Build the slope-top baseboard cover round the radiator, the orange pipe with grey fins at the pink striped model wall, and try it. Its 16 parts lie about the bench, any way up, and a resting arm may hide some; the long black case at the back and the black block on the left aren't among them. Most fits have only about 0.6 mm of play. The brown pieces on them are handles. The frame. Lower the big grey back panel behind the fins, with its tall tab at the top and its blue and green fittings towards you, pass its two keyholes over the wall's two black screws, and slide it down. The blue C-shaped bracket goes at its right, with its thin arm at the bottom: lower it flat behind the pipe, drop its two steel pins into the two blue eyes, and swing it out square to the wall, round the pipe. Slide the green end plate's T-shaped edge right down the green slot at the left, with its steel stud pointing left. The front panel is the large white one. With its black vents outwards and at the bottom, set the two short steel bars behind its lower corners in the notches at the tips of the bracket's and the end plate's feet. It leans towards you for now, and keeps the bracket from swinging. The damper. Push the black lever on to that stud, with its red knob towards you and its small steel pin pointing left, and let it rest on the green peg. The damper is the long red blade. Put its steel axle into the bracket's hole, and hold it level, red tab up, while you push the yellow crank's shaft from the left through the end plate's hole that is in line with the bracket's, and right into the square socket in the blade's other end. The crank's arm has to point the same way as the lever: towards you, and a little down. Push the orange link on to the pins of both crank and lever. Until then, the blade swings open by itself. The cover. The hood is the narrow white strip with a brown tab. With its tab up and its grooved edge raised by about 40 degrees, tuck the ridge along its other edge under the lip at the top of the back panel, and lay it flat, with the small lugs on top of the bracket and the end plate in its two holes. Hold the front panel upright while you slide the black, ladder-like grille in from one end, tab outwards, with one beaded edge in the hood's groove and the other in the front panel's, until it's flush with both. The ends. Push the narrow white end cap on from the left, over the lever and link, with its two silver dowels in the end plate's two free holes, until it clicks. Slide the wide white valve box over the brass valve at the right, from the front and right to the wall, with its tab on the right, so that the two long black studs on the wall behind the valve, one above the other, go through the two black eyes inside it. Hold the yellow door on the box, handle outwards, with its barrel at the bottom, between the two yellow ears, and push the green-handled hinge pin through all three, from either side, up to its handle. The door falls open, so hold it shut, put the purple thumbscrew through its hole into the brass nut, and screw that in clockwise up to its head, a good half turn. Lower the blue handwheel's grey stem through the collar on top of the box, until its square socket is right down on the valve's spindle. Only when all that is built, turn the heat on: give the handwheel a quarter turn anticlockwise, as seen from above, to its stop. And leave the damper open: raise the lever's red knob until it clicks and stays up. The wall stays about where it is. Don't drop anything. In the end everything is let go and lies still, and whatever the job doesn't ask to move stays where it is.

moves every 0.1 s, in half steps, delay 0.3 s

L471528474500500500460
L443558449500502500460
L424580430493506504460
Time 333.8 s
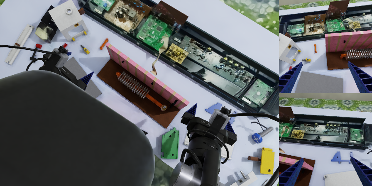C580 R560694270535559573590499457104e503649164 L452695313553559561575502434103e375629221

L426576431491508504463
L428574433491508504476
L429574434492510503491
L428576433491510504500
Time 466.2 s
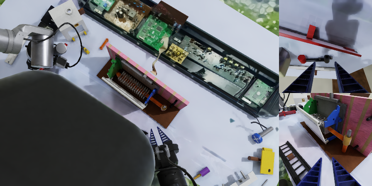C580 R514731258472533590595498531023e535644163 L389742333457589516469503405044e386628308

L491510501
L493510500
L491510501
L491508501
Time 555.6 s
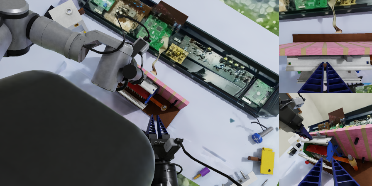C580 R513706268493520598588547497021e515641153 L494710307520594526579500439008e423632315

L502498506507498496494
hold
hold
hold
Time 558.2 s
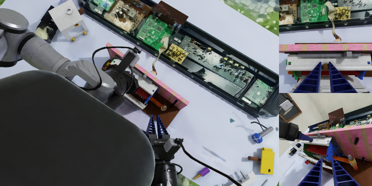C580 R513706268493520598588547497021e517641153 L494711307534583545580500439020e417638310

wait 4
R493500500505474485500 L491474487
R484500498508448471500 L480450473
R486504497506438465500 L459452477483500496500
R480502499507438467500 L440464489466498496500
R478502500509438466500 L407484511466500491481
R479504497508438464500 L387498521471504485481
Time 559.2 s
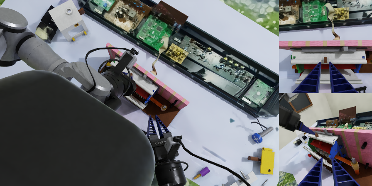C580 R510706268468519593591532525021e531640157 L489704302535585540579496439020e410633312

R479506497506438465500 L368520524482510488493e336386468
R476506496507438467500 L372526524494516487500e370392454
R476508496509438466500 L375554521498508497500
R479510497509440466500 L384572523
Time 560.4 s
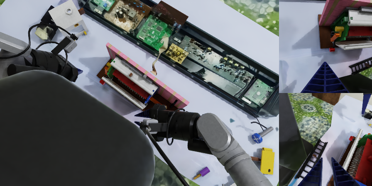C580 R494713264421561505491481598021e567629208 L447714310546587519573475436000e370605306

R486532497508438464500
R488534500509440466500
R491540501507440467500
R494544502506440465500
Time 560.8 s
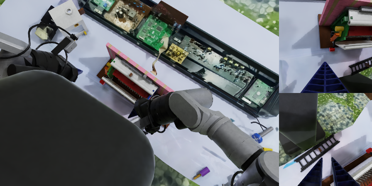C580 R489719263443579477444484582021e560627230 L447714310546587519573475436000e370605306

R492564491506454472500
R490582480504468481500
R497554485502484489500
R502516496
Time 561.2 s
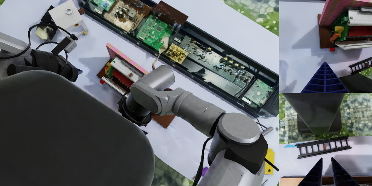C580 R486729263474590465414496551021e546628245 L447714310546587519573475436000e370605306

R508502505
R505500504
R505500504
R505500504
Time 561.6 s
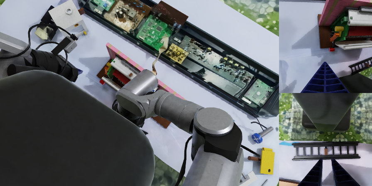C580 R485736260481591464411499545021e539631248 L447714310546587519573475436000e370605306

R505500504
R505500504
R505500504
R505500504
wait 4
R497516495
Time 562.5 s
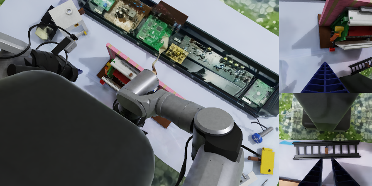C580 R486736261481591464411499545021e539631247 L447714310546587519573475436000e370605306

R494532487
R490534480
R491530482
R491524487
R492520488
R495514492e493518485
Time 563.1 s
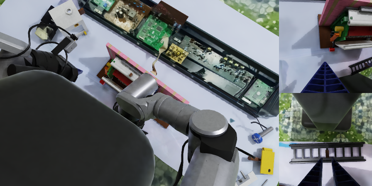C580 R485742259481592465411500545021e537634246 L447714310546587519573475436000e370605306

R496510493e495518484
R494502494498500501479
R495500496500500500479
R493500497500500500491
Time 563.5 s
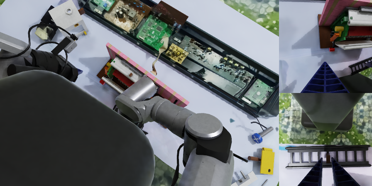C580 R485745257482592464411500545021e535636245 L447714310546587519573475436000e370605306

R495500496499500503493
R495500496499500503493
R496500498500500500493
R495500496
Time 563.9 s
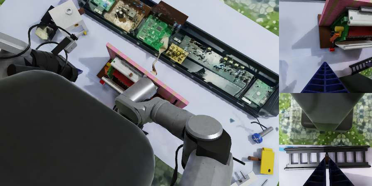C580 R485745257482592464411500545008e535637244 L447714310546587519573475436000e370605306

R495500496
R495500496
R495500496
R495500496
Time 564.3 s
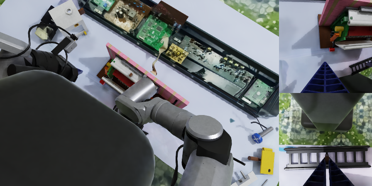C580 R485745257482592465411500545008e535637244 L447714310546587519573475436000e370605306

R495500496
R496500498
hold
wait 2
R499468498 L500510460
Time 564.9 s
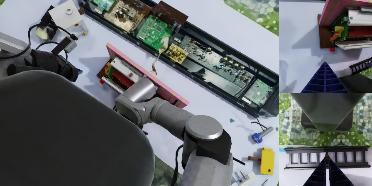C580 R484745257482592464411500545008e537636244 L447714310546587519573475436000e369607305

R500438500 L501520421
R532408508510504493493 L518530403
R558394508521508489493 L532536410
R584402508526506485493 L559536445
R593414507528506484493 L578538478
R610434507529506481493 L590530518e560570501
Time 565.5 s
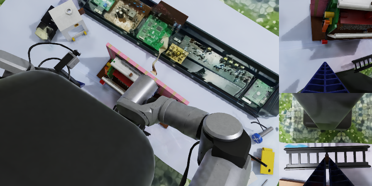C580 R491729258485595472413501549008e548627243 L451719294547586519573475436000e371618300

R618448505529506481493 L587528531e563556509
R624466503529510479493 L551514531
R625478505531512478493 L514504515
R583504513527510483493 L497502502
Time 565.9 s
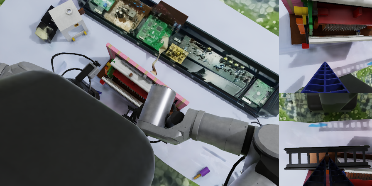C580 R514715260497600494416501554008e565614235 L469726293546587518573474436000e379631299

R541526526523510485493
R513522516511506491493
R506508498
R504500499e502506492
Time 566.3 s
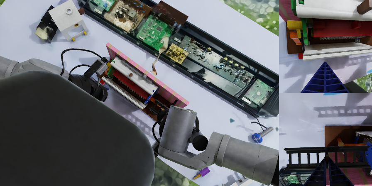C580 R531714265511598515421500561008e572611225 L471726295546587519573475436000e383634300

R503500501e502506492
R504500502
R507500503
R506500501
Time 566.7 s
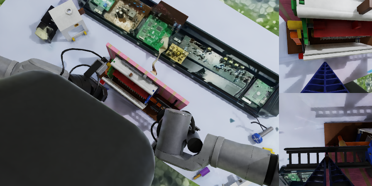C580 R531715265513598515421501561008e571614224 L470726295546587519573475436000e383634300

R506500501
R506500501
R506500501
R506500501
R506500501
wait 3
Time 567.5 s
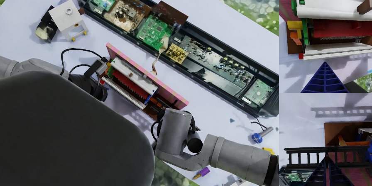C580 R532715265513598515421501562008e571614224 L470726295546587519573475436000e383634300

hold
R498500501 L502500503
R495500503 L506500506
R493500504501500502493 L508498509
R495500503 L508498509
R495500503 L508498509
R497500502 L510498508
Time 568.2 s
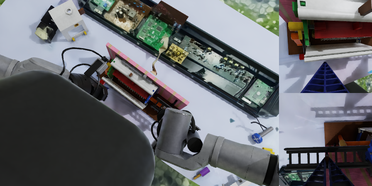C580 R532715266513598515421501562008e571614224 L471726296546587518573475436000e383634300

R495500503 L510496508
R495500503498498501493 L511496510
R495500503 L511496510
R494498506 L511496510
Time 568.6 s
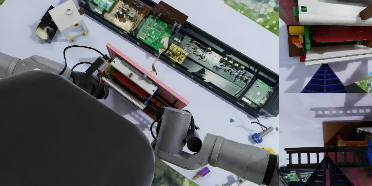C580 R531715266512598516421500562008e571614224 L472726298546587518573475436000e384634301

R493498504 L511496510
R496498505501500502493 L510496508
R498498504 L511496510
L511498510
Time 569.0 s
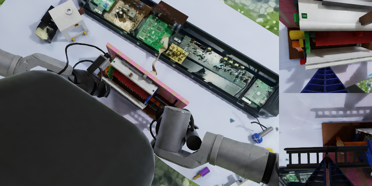C580 R530716266512598515421500561008e570615225 L473726299546587518573475436000e385633302

L512496511
L510496508501500497500
L510496508
L507496507
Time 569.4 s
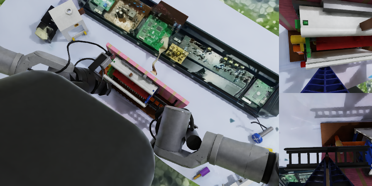C580 R530715267511598516421499561008e570615225 L474726301546587518573475436000e386633303

L509496506
L508498505
L506498506
L508496505
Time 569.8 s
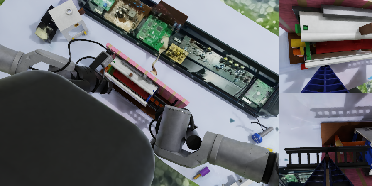C580 R530715267511598516421499561008e570614225 L475726302546587519573475436000e387633304

L508496505
L508496505
L507496507
L500500500
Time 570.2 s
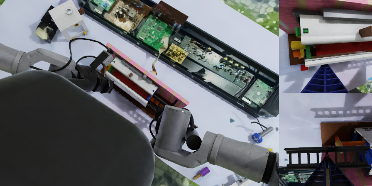C580 R530715267511598516421499561008e570614225 L475726302546587518573475436000e387633304

L500500500500500500500
hold
L504498502
hold
